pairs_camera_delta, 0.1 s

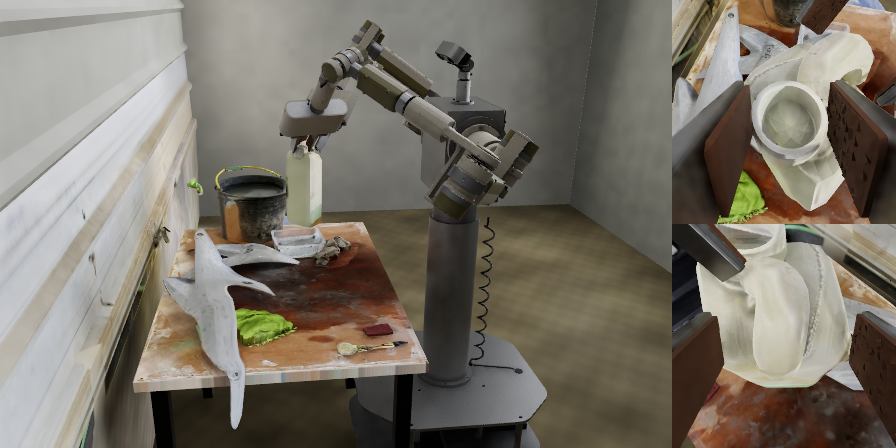R -71 -210 1624, -39 86 -33, -82 -16 55, 59. L -89 -200 1563, -27 42 87, 93 -13 35, 34. Camera 835, 0 -94 -34

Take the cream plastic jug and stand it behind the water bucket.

R: position x=+1 y=+2 z=-1 rotation rx=-0.1 ry=+0.0 rz=+0.1 grip=-1 | L: position x=+2 y=+0 z=+1 rotation rx=+0.0 ry=-0.1 rz=+0.0 grip=-34
